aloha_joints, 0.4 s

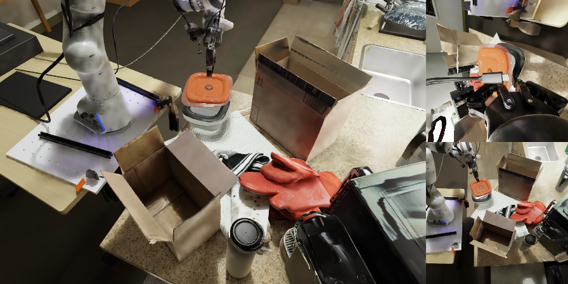R joints 40 18 23 -128 -39 102 71, 287 276 175, 22 -71 -67, -20 64 -74, 31. Camera 652 -551 845, -25 59 -77, 92 39 0
[0.698, 0.314, 0.401, -2.239, -0.676, 1.782, 1.240, 0.35]

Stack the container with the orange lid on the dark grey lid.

[0.689, 0.354, 0.375, -2.164, -0.619, 1.706, 1.284, 0.00]
